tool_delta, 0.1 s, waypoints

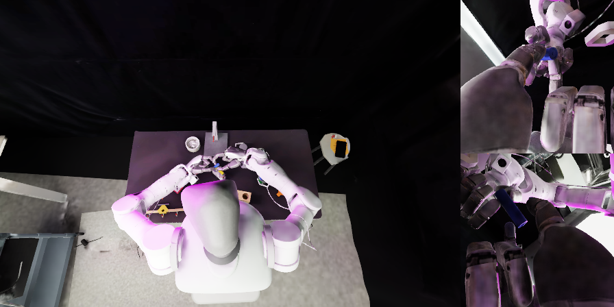R -53 1058 346, -77 47 -43, 58 23 -78, 35, tips -43 -75 195, -40 -123 200, -24 -81 96, -2 -80 90, 17 -88 80. L -67 1083 348, 94 -15 -30, 33 20 92, 10, tips -39 86 184, -38 110 189, -24 86 93, -4 87 86, 15 92 76. Camera 1267, 1 93 36, 100 -2 0

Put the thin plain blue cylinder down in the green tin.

R500499501500500500465t505490496i505515496l500500500 L500501501500500500490t500500500r500500500
